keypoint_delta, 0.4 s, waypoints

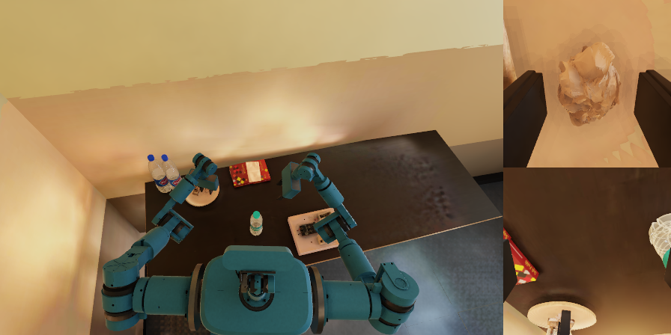R 141 1167 618, -35 94 2, -3 1 -100, 72. L -236 1303 691, -1 100 -1, 96 1 -28, 43. Camera 1344, 0 84 54, 100 0 0

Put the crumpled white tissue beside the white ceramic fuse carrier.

R497501499500499505500499495 L509415475525501494471499510
